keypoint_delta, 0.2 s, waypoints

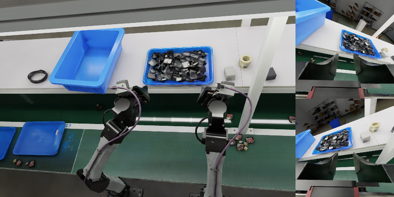R 109 825 583, 9 2 100, 94 34 -9, 54. L -190 823 628, 13 1 99, 93 -34 -11, 53. Camera 1340, -15 81 56, 98 18 0

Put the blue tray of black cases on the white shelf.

done
